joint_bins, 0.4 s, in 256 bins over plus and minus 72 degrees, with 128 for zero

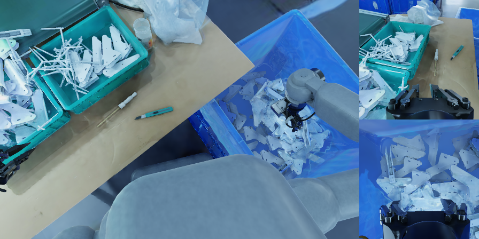R joints 25 -1 -87 106 -14 -2 -75, 220 -504 -127, -25 -16 -96, 92 27 -28, 79. L joints 27 50 34 -120 -84 -11 53, 290 361 181, 51 -57 -64, -75 -67 0, 21. Camera 109 -25 857, 23 -6 -97, -23 -97 0

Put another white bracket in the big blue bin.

143 122 144 129 129 140 119 231 128 128 128 128 128 128 128 64
